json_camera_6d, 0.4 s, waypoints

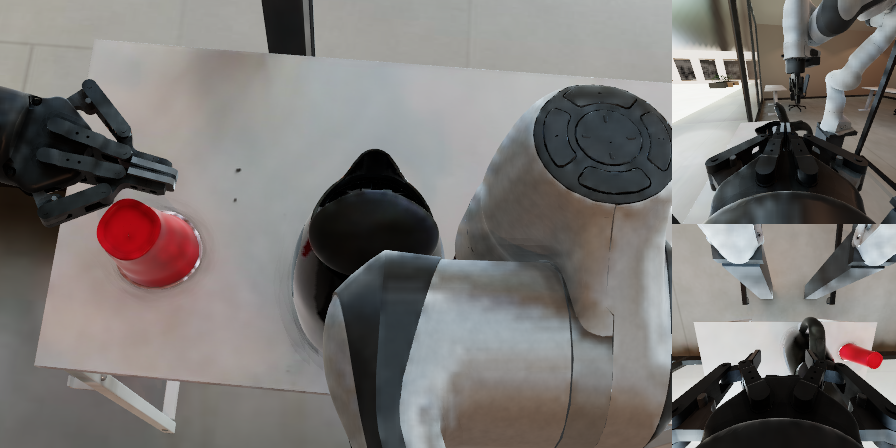R 113 70 757, -5 33 94, -100 -9 -2, 70. L -149 -40 771, 96 26 6, -23 92 -31, 1. Camera 1019, 0 -32 -95
{"right": {"position": [0.113, 0.070, 0.757], "rotation": [-0.084, 0.938, -0.336, -0.995, -0.094, -0.015], "gripper": 0.070}, "left": {"position": [-0.149, -0.040, 0.771], "rotation": [0.131, -0.281, -0.951, -0.230, 0.924, -0.305], "gripper": 0.001}}

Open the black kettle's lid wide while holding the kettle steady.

{"right": {"position": [0.143, 0.075, 0.739], "rotation": [-0.091, 0.944, -0.317, -0.996, -0.088, 0.025], "gripper": 0.070}, "left": {"position": [-0.149, -0.039, 0.772], "rotation": [0.131, -0.284, -0.950, -0.230, 0.923, -0.308], "gripper": 0.000}}
